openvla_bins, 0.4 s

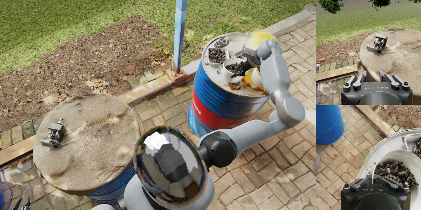R 451 -173 1274, -29 32 90, 26 -88 39, 4. L -542 383 847, -21 -38 90, 97 -21 14, 32. Camera 1117, 0 -50 -87

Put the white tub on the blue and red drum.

137 140 151 127 128 130 0 128 128 128 128 128 128 81
